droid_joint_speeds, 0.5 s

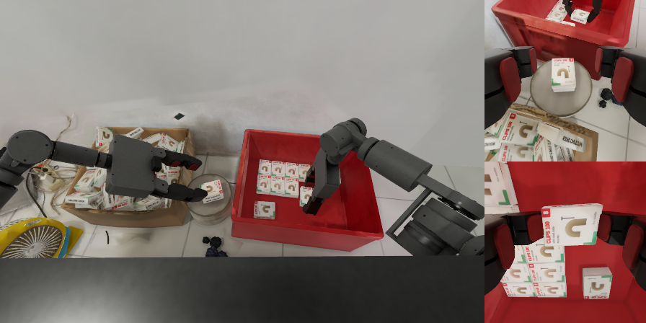R joints 144 -94 32 34 43 -74 -47, 580 -278 54, 4 5 -100, -98 19 -3, 58. L joints -104 -63 117 -102 -66 68 50, 549 161 259, 18 -72 -67, -98 -20 -4, 106. Torso joints 45. Base. Camera 138 1 968, 57 0 -82, 0 -100 -1

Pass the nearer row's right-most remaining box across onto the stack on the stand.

[0.00, 0.03, 0.03, 0.08, -0.01, -0.06, 0.03, 0.55, 0.00, 0.00, 0.00, 0.00, 0.00, 0.00, 0.00, 0.00, 0.000, 0.000, 0.000, 0.000]
